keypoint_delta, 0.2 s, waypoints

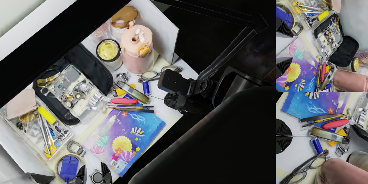R 95 957 207, -41 91 11, 28 2 96, 2. L -121 912 5, -12 62 78, 99 0 15, 41. Camera 1007, 0 97 24, 100 0 0

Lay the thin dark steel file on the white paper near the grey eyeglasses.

R528518524505502521507501511 L500500500504500501495500500
